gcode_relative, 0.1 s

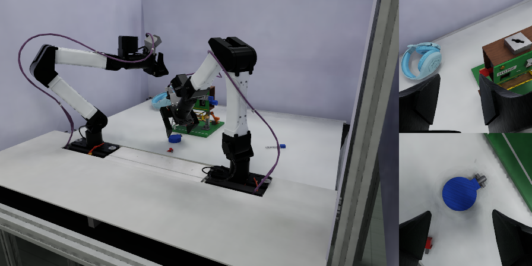R 188 30 49, 37 56 -74, 83 -55 -1, 87. L 316 173 278, 95 -30 -7, -31 -92 -22, 55. Camera -878 -591 513, 84 41 -36, 44 -90 0

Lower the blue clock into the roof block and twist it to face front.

T1 G91 G1 X0.5 Y0.0 Z0.4 A0.0 B0.0 C0.0 S87.8
T2 G91 G1 X0.0 Y0.0 Z0.0 A0.0 B0.0 C0.0 S55.3
